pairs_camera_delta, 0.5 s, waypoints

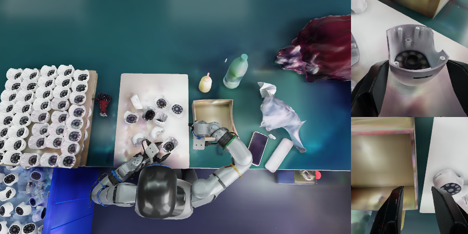R 101 47 981, 1 1 100, -100 -1 1, 30. L -52 155 1041, 77 -34 55, 57 74 -35, 62. Camera 1087, -1 -29 -96

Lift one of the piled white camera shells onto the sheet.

R: position x=+0 y=+0 z=+0 grip=+1 | L: position x=+1 y=-2 z=+4 rotation rx=+0.8 ry=-0.2 rz=+0.1 grip=-41
